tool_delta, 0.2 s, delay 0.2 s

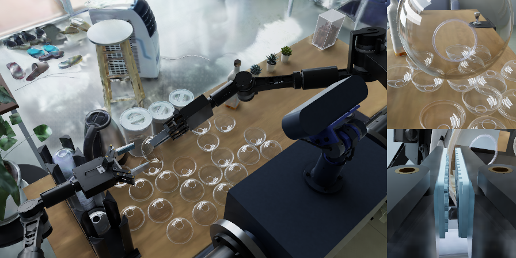R -117 804 671, -81 33 -49, 18 93 33, 4. L -165 842 649, 81 7 58, 58 3 -81, 83. Camera 1114, 0 74 67, 100 0 0

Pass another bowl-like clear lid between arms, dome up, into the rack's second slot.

R502499501500500501499 L499501505499502499501
